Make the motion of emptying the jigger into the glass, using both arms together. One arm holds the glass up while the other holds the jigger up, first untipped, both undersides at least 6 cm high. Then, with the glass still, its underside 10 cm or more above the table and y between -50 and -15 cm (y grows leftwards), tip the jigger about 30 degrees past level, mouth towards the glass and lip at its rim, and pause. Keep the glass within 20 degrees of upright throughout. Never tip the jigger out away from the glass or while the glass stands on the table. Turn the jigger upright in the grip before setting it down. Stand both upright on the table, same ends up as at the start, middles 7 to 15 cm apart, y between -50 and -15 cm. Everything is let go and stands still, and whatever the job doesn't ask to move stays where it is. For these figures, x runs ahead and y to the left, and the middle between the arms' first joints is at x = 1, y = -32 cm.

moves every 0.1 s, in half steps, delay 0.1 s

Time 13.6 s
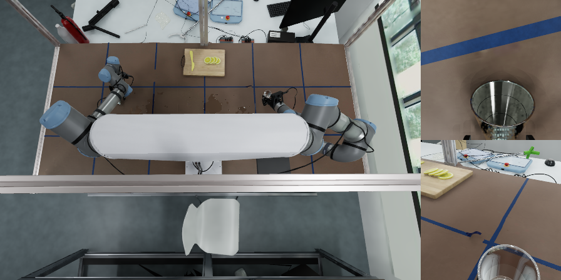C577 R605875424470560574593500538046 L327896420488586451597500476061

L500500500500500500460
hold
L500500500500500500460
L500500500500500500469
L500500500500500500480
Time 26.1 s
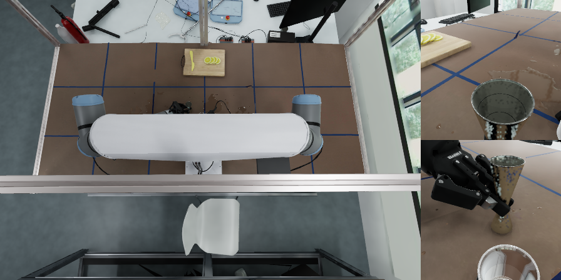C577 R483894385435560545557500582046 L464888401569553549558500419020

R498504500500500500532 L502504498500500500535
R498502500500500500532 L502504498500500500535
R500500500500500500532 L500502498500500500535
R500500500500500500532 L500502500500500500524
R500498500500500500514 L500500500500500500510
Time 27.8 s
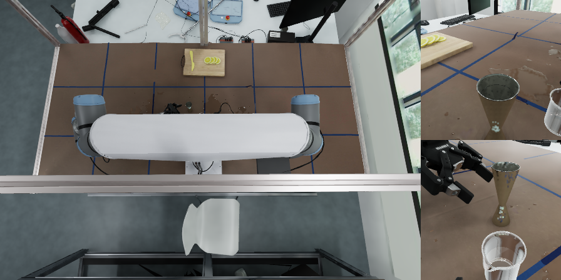C577 R494887377434560545557500582088 L453881393569553549558500419088

R570418451 L430418449
R553432464 L447432462
R533456477 L467454475
R520474487 L480472487
R510486494 L490484492
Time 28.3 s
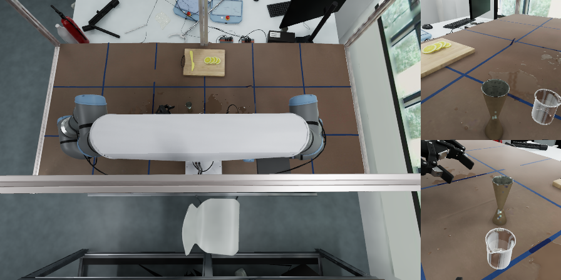C577 R503877372434560545557500582088 L445871387569553549558500419088

R506494496 L494492496
R504498498 L496496498
hold
hold
hold
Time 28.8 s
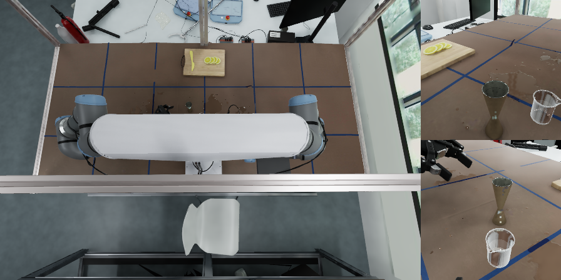C577 R504875371435560545557500582088 L444870386569553549558500419088

hold
hold
hold
hold
hold
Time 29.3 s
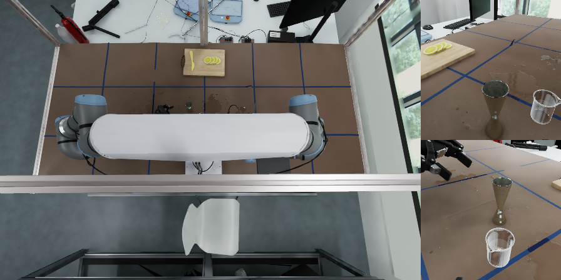C577 R504875371435560545557500582088 L444870386569553549558500419088

hold
hold
hold
hold
hold
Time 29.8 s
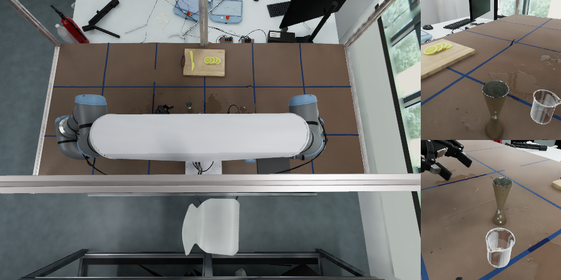C577 R504875371434560545557500582088 L444870386569553549558500419088

done
